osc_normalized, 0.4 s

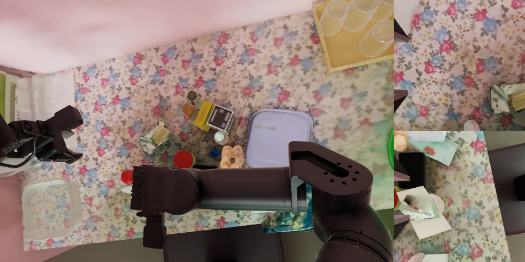R 238 -26 115, -2 1 -100, 19 98 1, 45. L 387 248 156, -1 0 -100, -94 -34 1, 61. Camera 259 -257 870, 15 20 -97, -14 -97 -22

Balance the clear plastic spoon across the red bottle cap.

[0.161, -0.315, 0.030, 0.027, 0.016, 0.343, 0.16, 0.000, 0.000, 0.000, 0.000, 0.000, 0.000, -0.16]
